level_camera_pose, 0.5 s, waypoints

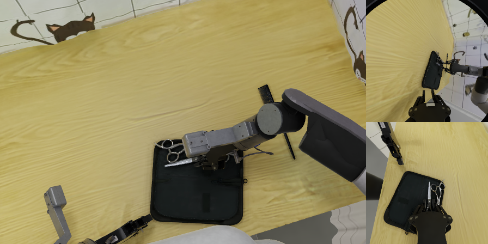R 35 1033 201, -57 81 -14, -24 0 97, 22. L -86 1025 54, 67 61 43, 51 -79 33, 22. Camera 1078, 0 96 27, 100 0 0
R509758300443581486476500597022 L478756264567561543551421533022

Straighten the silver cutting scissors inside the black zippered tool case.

R509761300443581486476500597021
